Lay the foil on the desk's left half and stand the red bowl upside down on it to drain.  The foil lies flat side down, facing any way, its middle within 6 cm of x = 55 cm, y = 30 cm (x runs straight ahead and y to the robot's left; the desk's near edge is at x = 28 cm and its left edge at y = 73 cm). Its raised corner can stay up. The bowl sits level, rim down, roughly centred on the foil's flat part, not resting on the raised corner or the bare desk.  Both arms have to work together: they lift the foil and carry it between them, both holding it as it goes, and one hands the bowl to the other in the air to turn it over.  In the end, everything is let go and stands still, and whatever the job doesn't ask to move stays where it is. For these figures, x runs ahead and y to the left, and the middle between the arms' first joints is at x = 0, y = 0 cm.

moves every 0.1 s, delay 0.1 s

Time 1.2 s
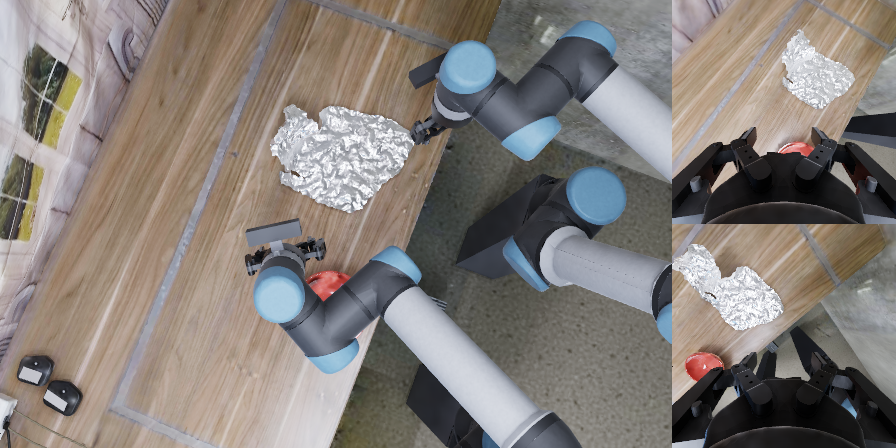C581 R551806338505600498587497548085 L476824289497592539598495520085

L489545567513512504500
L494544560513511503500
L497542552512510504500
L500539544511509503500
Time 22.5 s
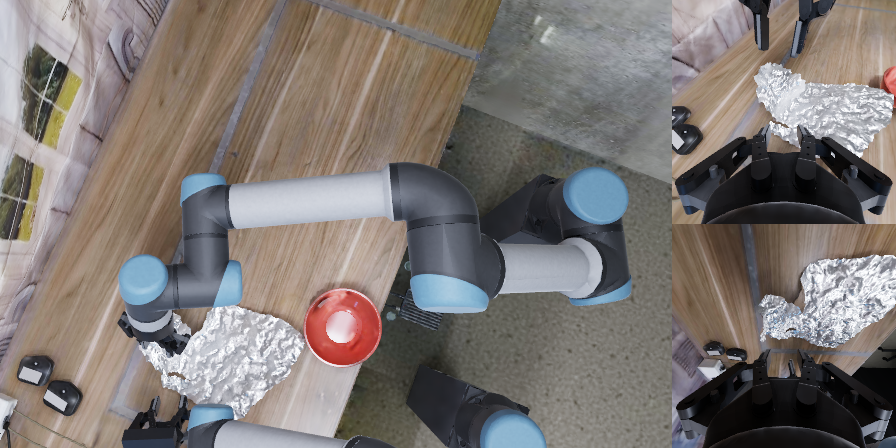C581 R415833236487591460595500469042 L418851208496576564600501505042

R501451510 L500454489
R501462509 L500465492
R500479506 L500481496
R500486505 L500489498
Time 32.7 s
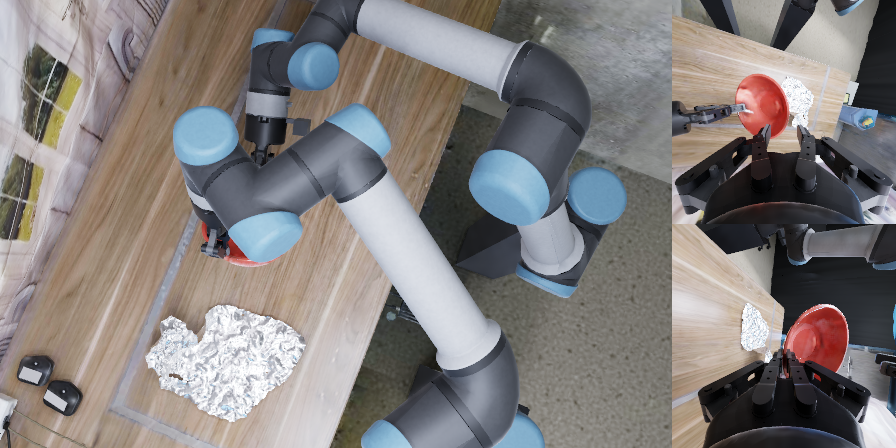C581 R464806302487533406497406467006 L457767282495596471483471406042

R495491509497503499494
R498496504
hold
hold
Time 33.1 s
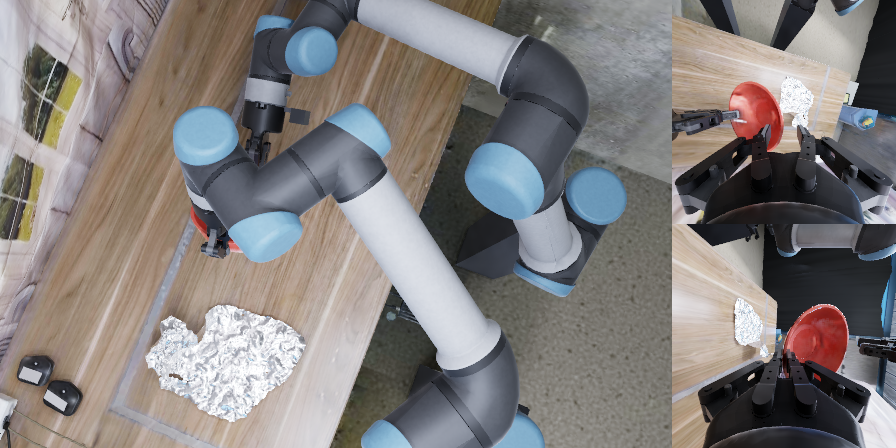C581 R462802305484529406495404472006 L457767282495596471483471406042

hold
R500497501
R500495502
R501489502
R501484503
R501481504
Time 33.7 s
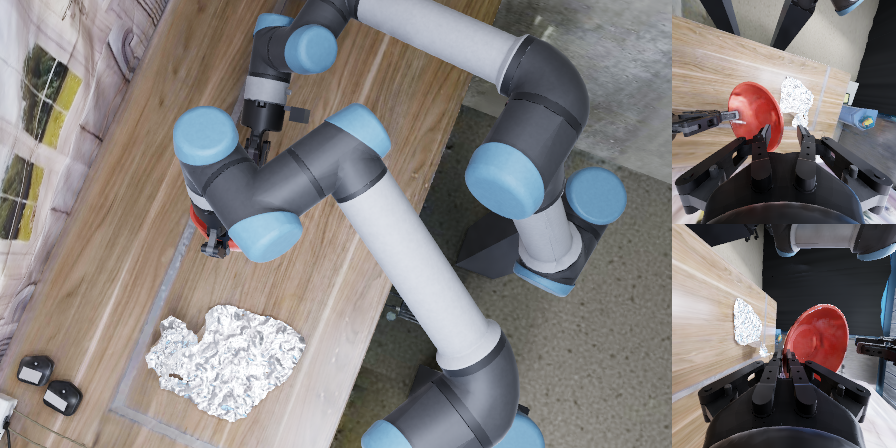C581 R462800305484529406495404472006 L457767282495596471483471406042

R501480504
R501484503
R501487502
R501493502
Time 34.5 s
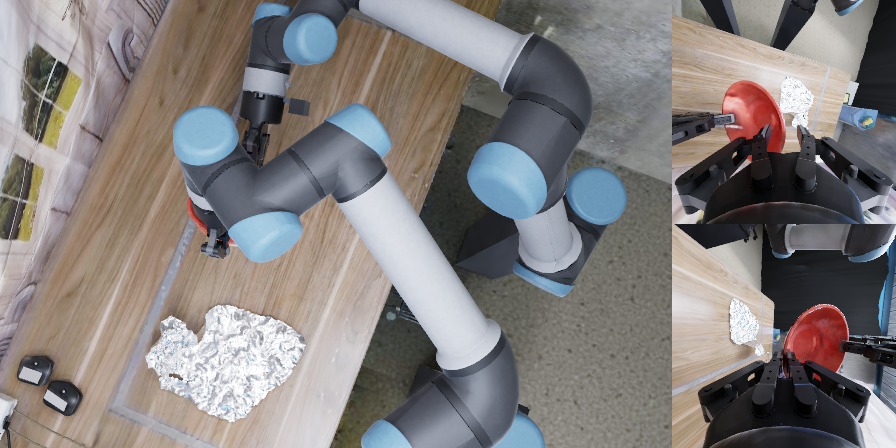C581 R462794307484529406495404472006 L457767282495596471483471406042

R500498500
hold
hold
hold
L500500500500500500460
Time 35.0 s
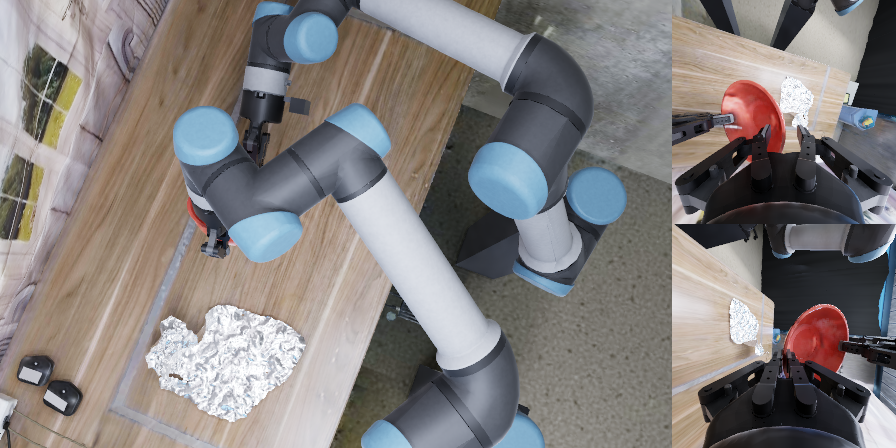C581 R462793307483529406495404471006 L457767282495596471483471406042

L500500500500500500460
L500500500500500500460
L500500500500500500474
L500500500500500500490
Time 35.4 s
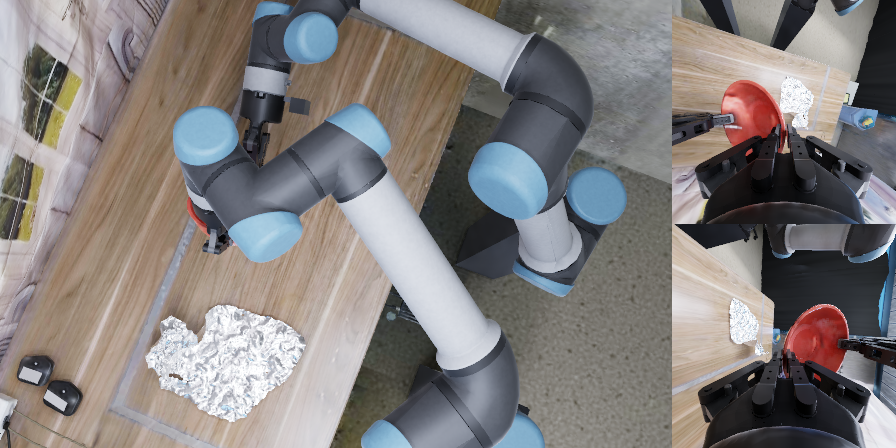C581 R462793307483529406495404471006 L457767282495596471483471406008

L500499499500499500493
L500499500500499500493
L500499500500500500493
L500500500
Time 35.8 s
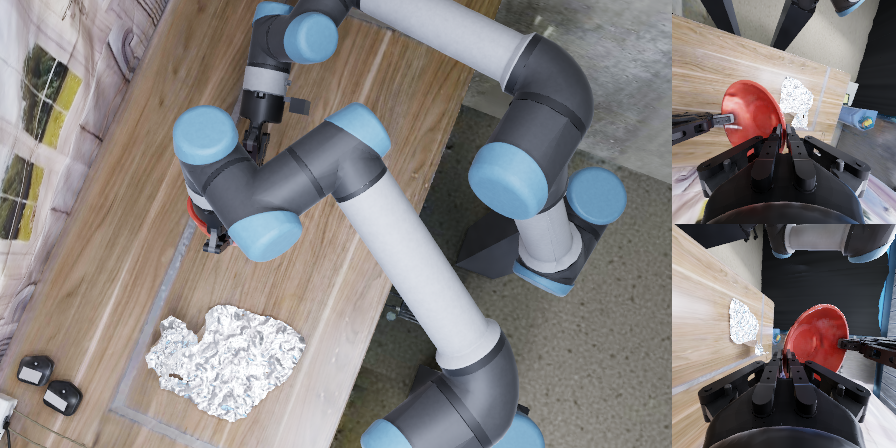C581 R462793307483529406495404471006 L457767282495596471483471406007

hold
hold
R500501500500500500540
R500500500500500500540
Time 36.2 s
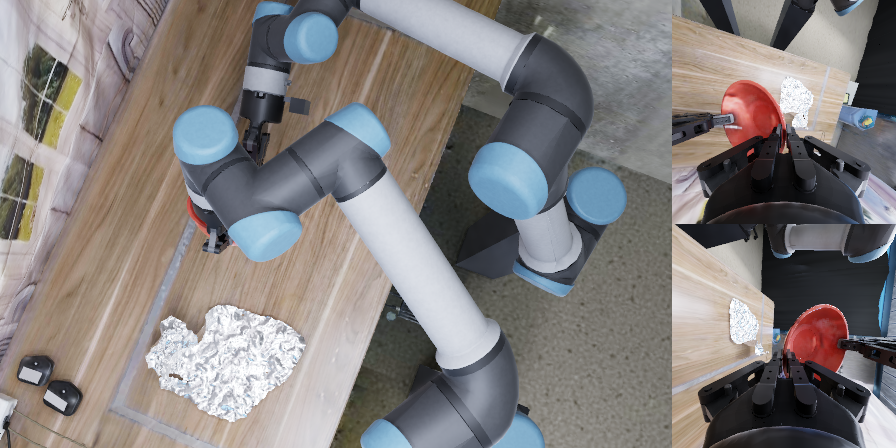C581 R462793307483529406495404471006 L457767282495596471483471406007

R501498504500500500540
R502495507499500500537
R503487517500500500526
R504482524501500499514
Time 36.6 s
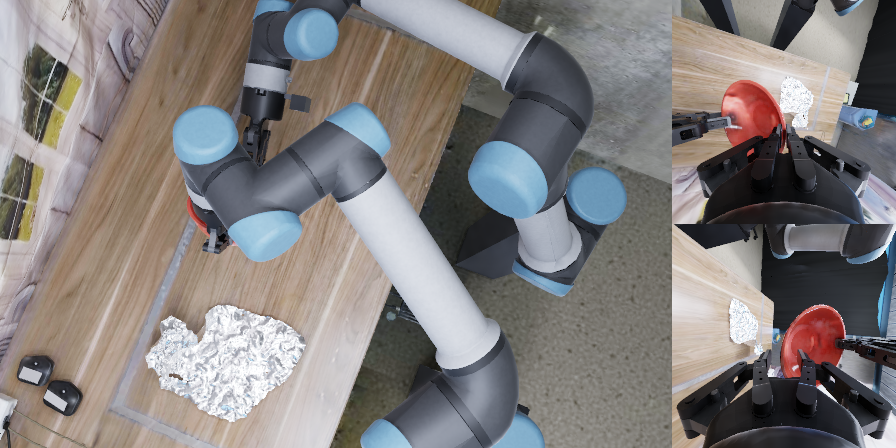C581 R462792308483529406495404472047 L457767282495596471483471406007

R506474534504500499500
R507469538505500499500
R507463543507500498500
R507460544509500498500
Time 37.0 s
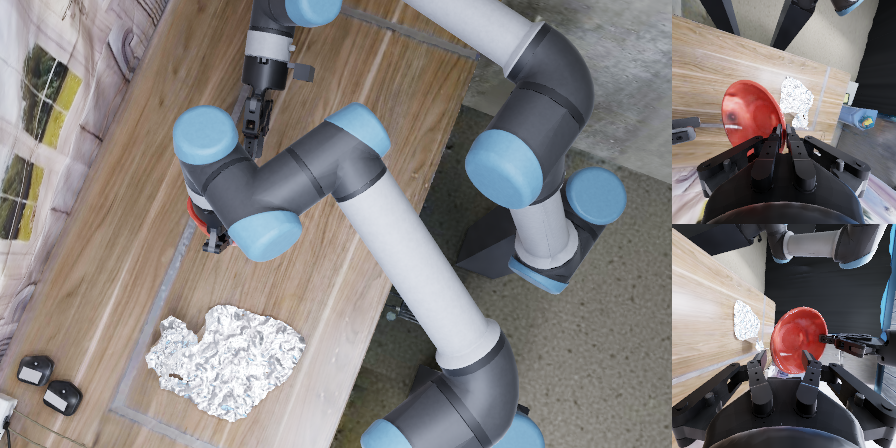C581 R465781320484534407495406467055 L457767282495596471483471406007

R508459546510500497500
R508458546510500498500
R508460545509501497500
R507462543509501498500
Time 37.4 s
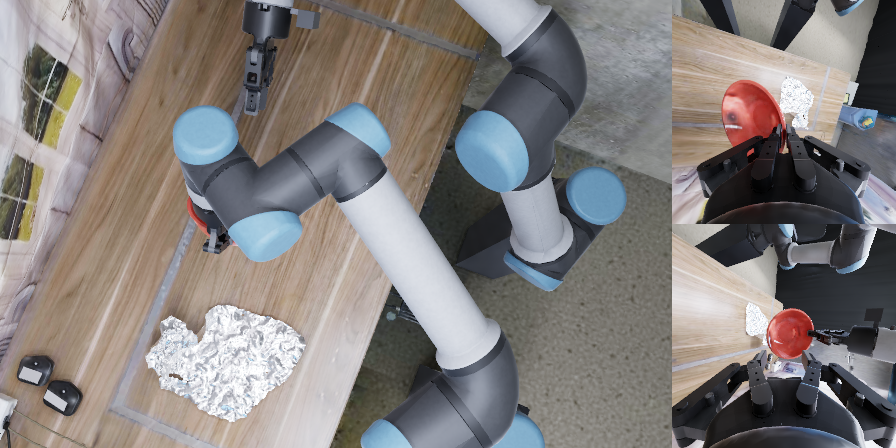C581 R467765336484545412493411455055 L457767282495596471483471406007

R505473533506500498500
R503482524504500499500
R501494512
R501499507
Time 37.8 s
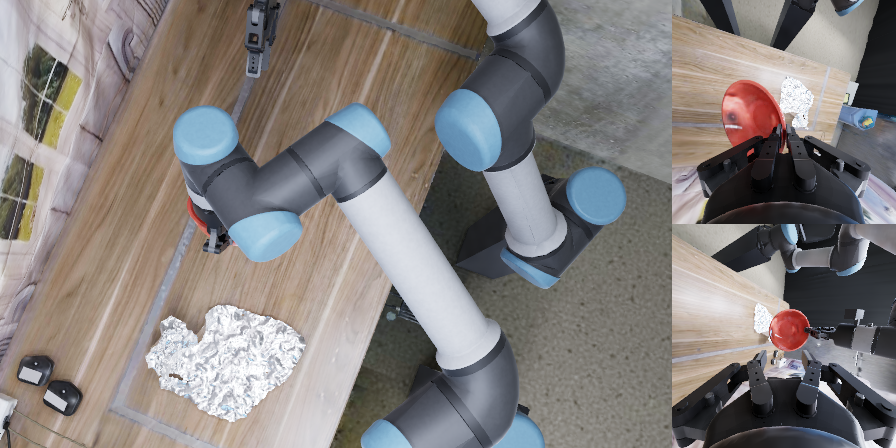C581 R469754346485552416491415448055 L457767282495596471483471406007

R500504502
R500504502
R500503502
R500502502
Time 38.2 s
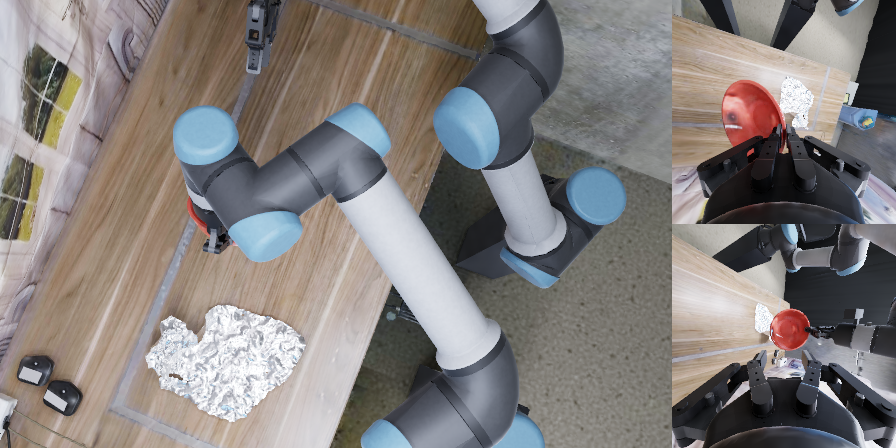C581 R469754347485552416491415448055 L457767282495596471483471406007

R500502501
R500502501
hold
hold
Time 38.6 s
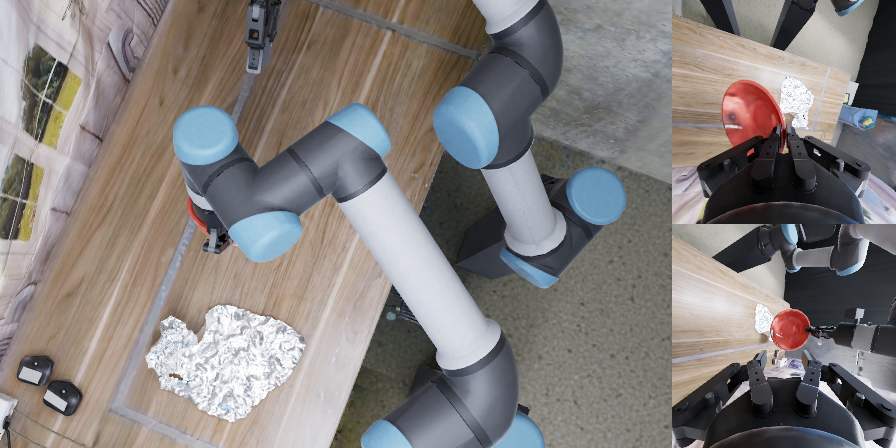C581 R469754347485552416491415448055 L457767282495596471483471406007

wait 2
L500504498498499500493
L498516493493497500493
L496534484485494500493
L494552476477491501493
L494565467471490502493
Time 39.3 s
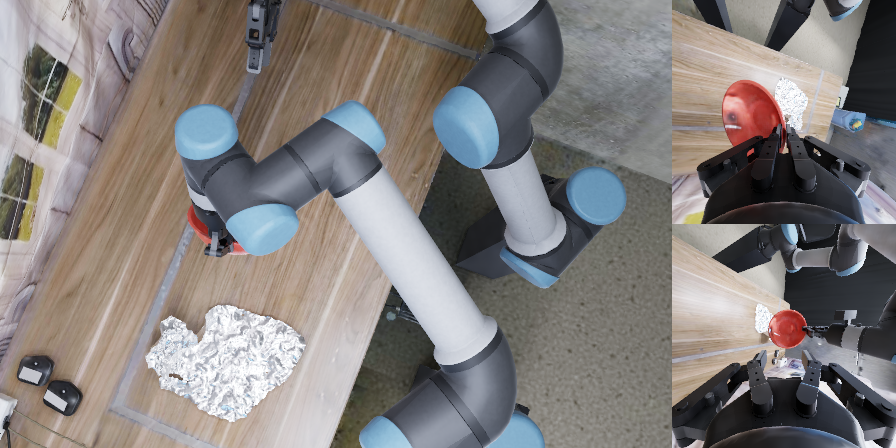C581 R469754347485552416491415448055 L457774278496592461488461409007

L493571461465490504493
L494573454461493506493
L493571451458497509493
L494567449458502510493
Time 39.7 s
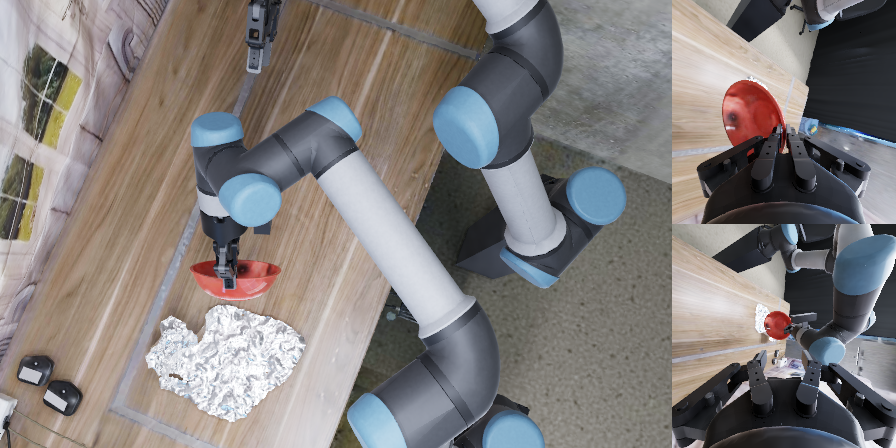C581 R469754347485552416491415448055 L455798263498566425500425434007

L493562451459506510493
L493557454461511509493
L492552459464515508493
L492548464468519506493
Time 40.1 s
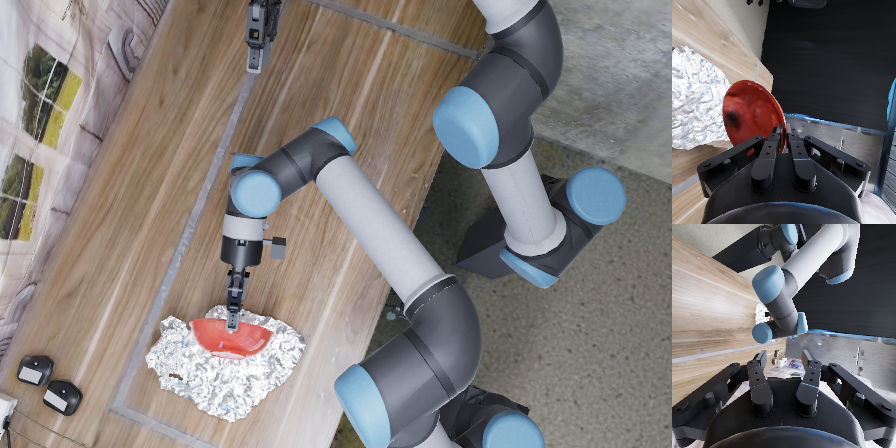C581 R469754347485552416491415448055 L453819245484521403508403478007

L493545469473520504493
L495543473478521501493
L496538478483519499493
L498533483487516497493
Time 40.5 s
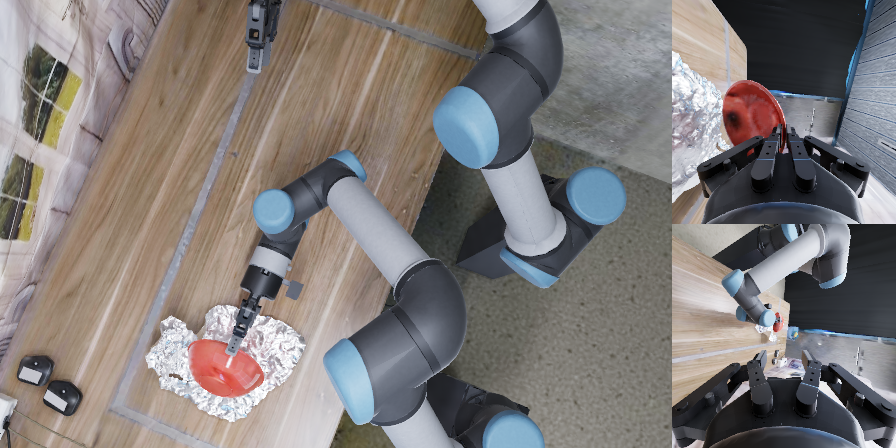C581 R469754347485552416491415448055 L451835234460489409511401507007

L498526487491512497493
L499518492494507498493
L499509497497503499493
L500504500
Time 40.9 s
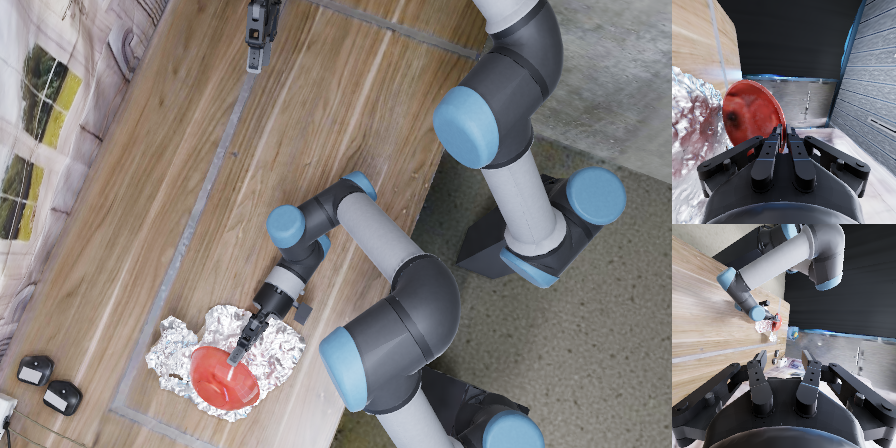C581 R469754347485552416491415448055 L450842229448481417511402516007

L500502500
L500502500
L500502500
L499502500
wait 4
L502494503502500498540
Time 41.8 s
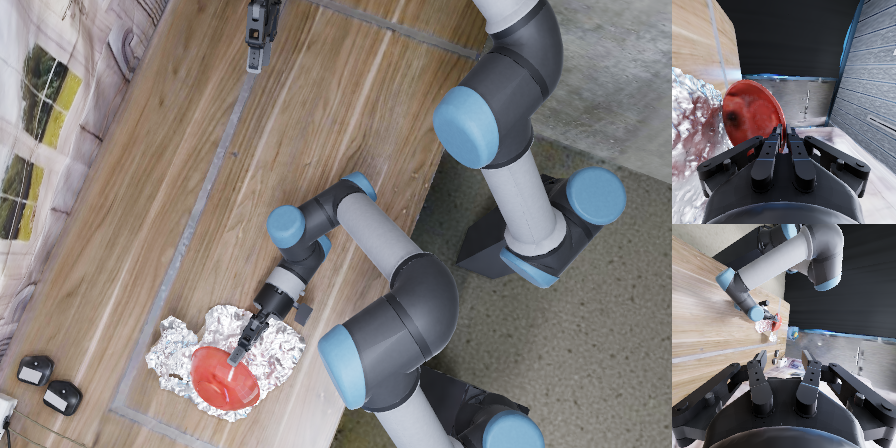C581 R469754347485552416491415448055 L450843229448480417510402517007

L504487506504500496540
L504487507506500495540
L503491506507500496540
L502496504507500497540
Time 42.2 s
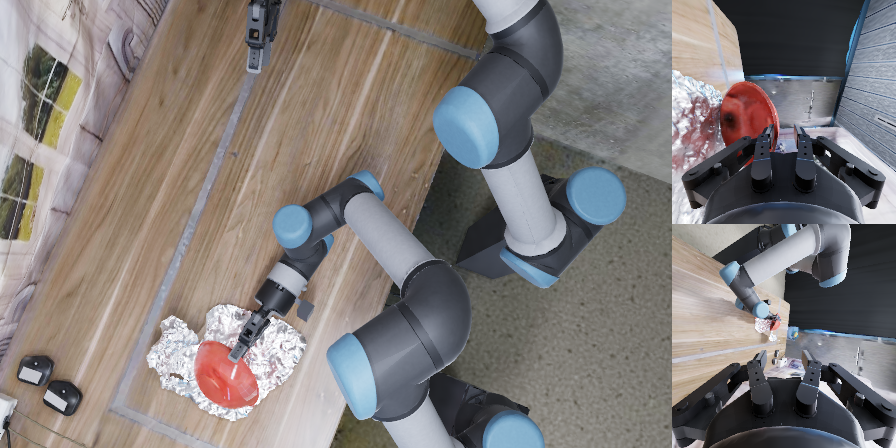C581 R469754347485552416491415448055 L451840231447487416506401512039

L503496503507500497540
L502502503508500495527
L502507503511500493513
L502511503512500492500
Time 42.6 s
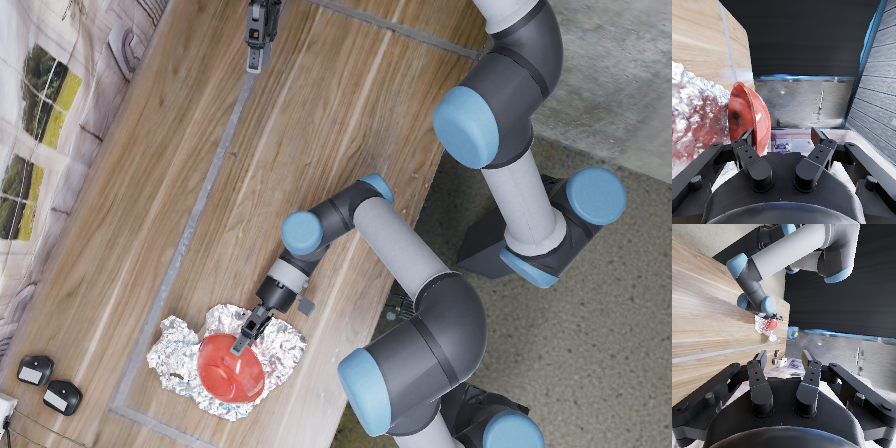C581 R469754347485552416491415448055 L452841232447498415500400502084

L503512502513500493500
L503513502512500493500
L502513502512500493500
L502513502512500492500
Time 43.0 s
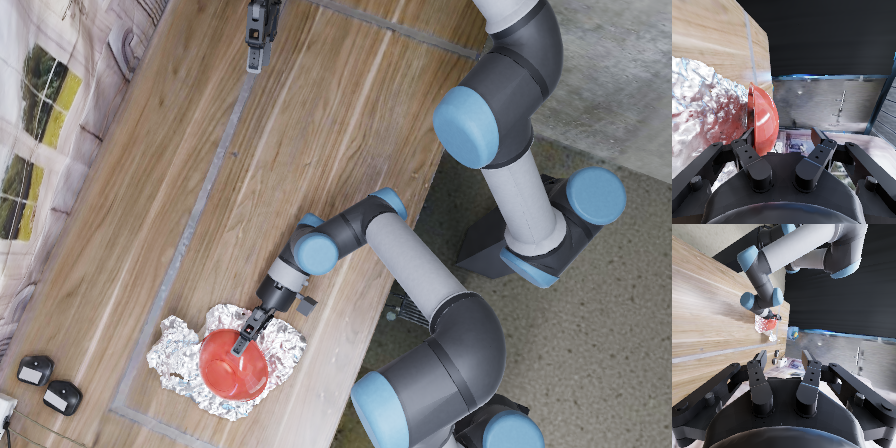C581 R469754347485552416491415448055 L453846233448516416491401487084

L502514501512500492500
L502515500513500492500
L501515500512500493500
L501515499512500493500
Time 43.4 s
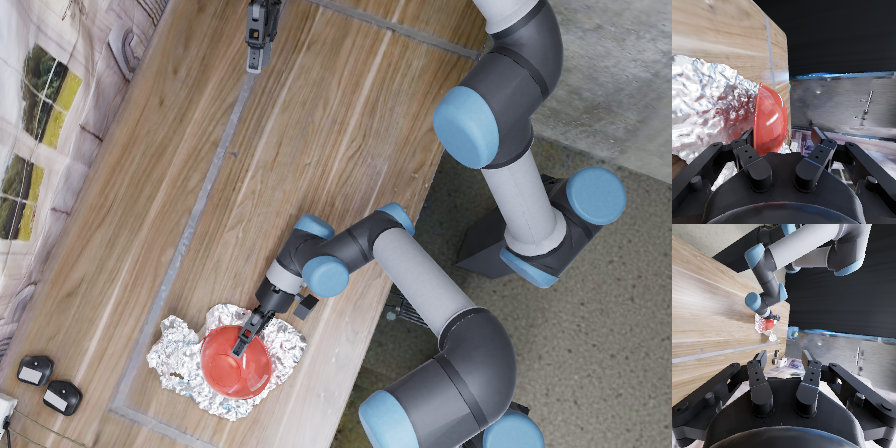C581 R469754347485552416491415448055 L453852234450533420481406472084

L501515499512500493500
L501510499508500495500
L501509500508499495500
L501511500509499495500
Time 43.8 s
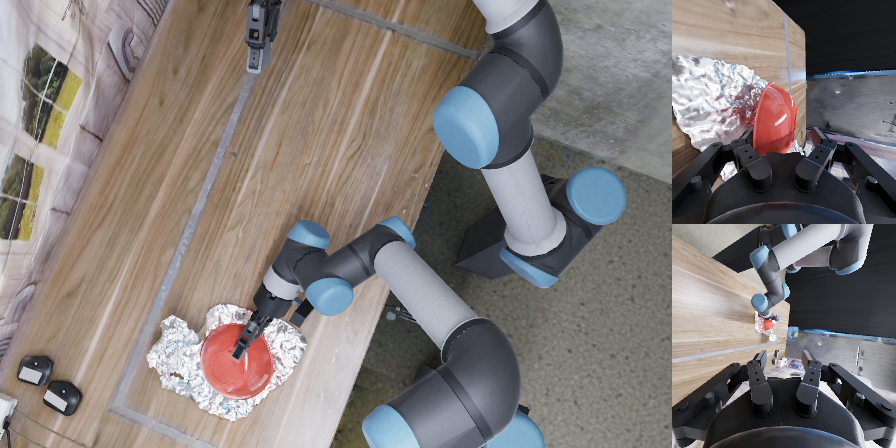C581 R469754347485552416491415448055 L453857234453547425474412461084

L501510499508500495500
L500510499508500496500
L500511499509500495500
L500511499508499496500
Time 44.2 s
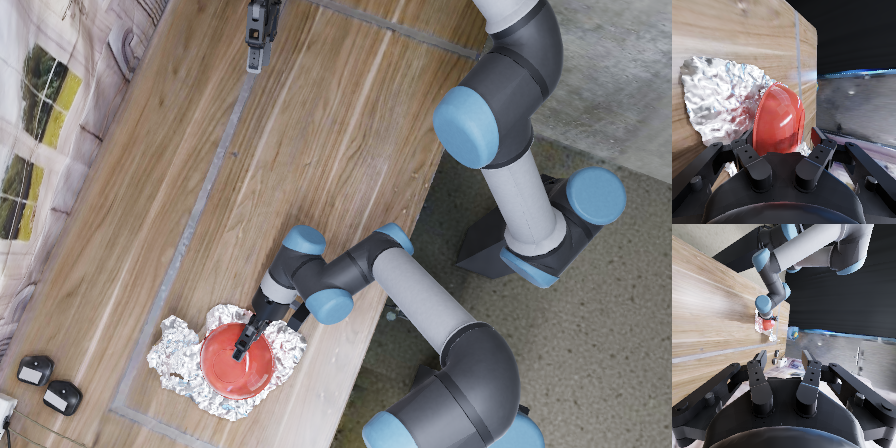C581 R469754347485552416491415448055 L453861234456557430469418453084

L503504503504500498500
L506499508
L508498511
L508499512
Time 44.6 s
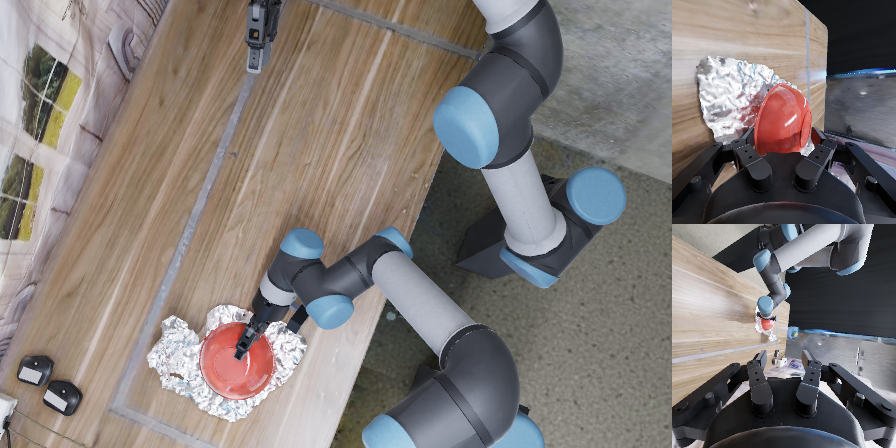C581 R469754347485552416491415448055 L455864236458561433467421449084

L507498512
L507498513
L508494514
L508490515
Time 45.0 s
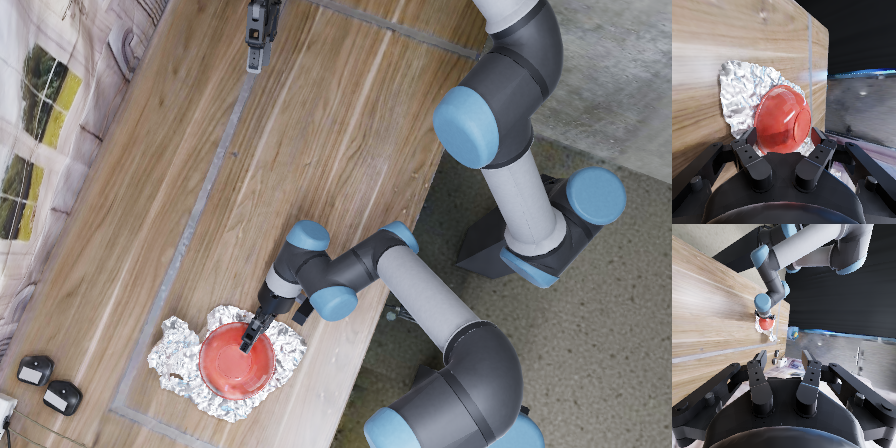C581 R469754347485552416491415448055 L457864240458561433467421449084

L510480519
L512473522
L515460527
L516454528
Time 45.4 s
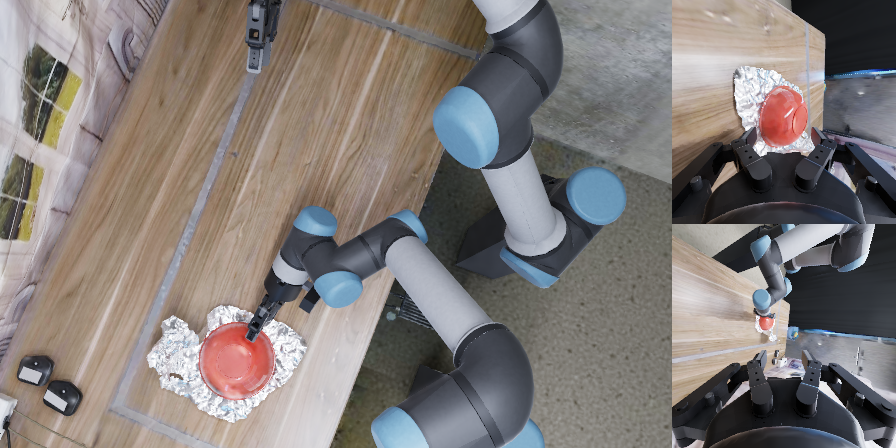C581 R469754347485552416491415448055 L461857246458561433467421449084

L515448526
L512449522
L508459515
L505469510
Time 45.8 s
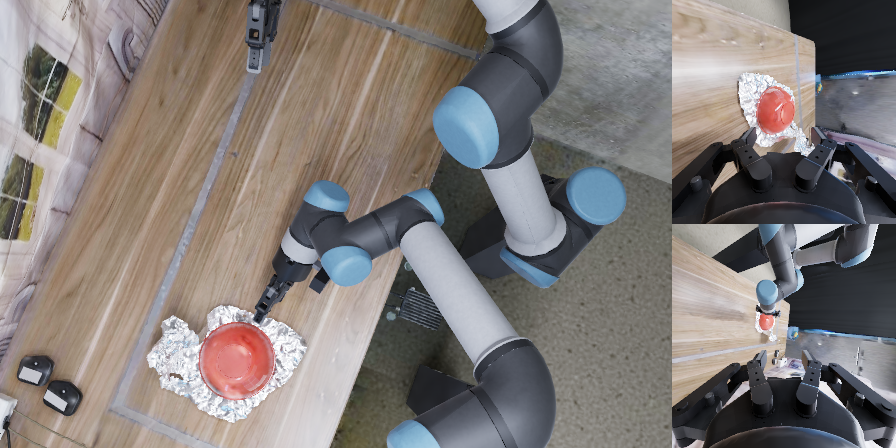C581 R469754347485552416491415448055 L466840254458561433467421449084

L503484505
L501491503
L501497502
L500497501
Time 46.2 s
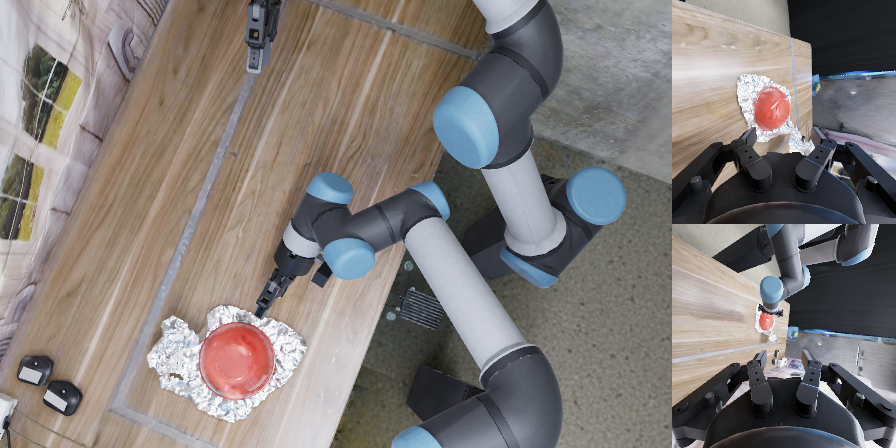C581 R469754347485552416491415448055 L467835256458561433467421449084

L500497501
L500497501
L500498501
hold
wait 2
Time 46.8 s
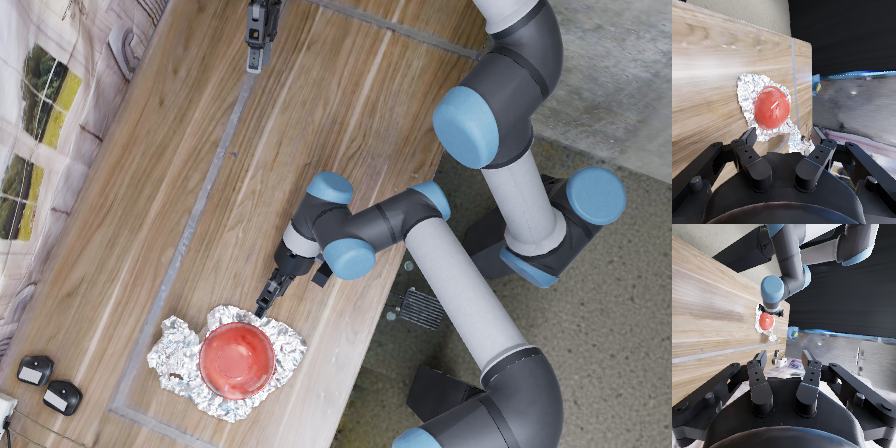C581 R469754347485552416491415448055 L467835256458561433467421448084

hold
hold
hold
hold
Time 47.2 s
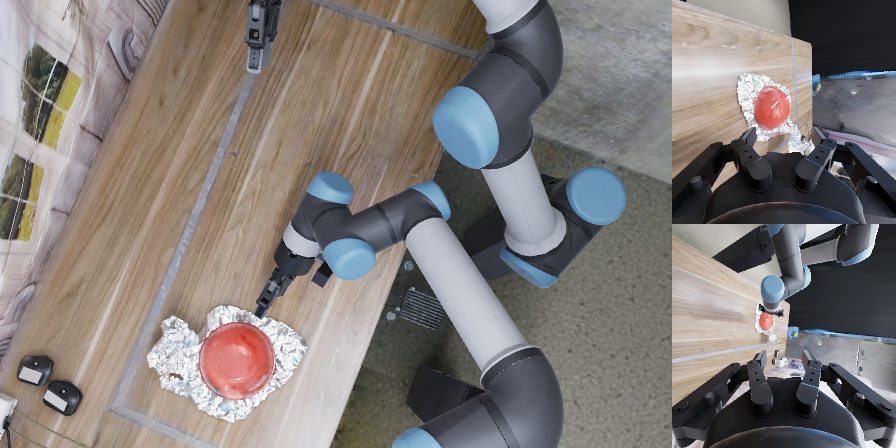C581 R469754347485552416491415448055 L467834256458561433467421448084

hold
hold
hold
hold
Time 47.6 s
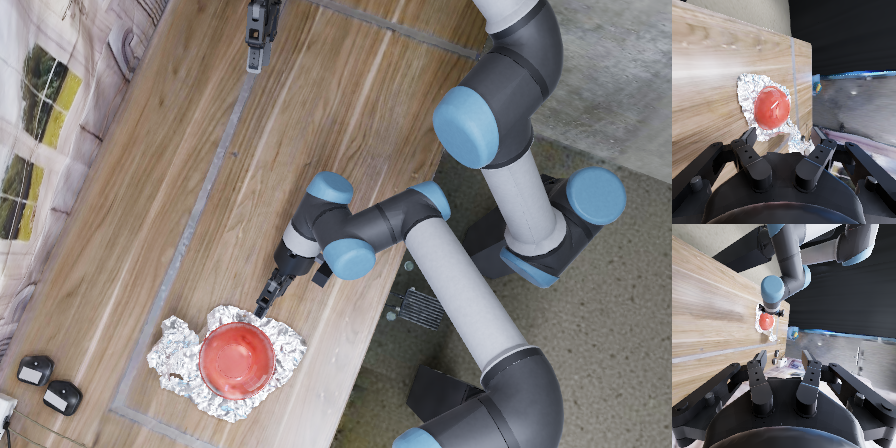C581 R469754347485552416491415448055 L467834256458561433467421448084

hold
hold
hold
hold
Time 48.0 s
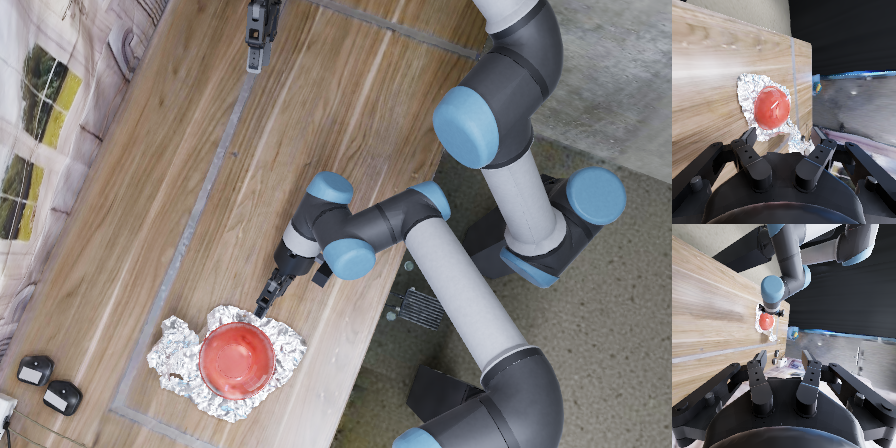C581 R469754347485552416491415448055 L467834256458562433467421448084

done
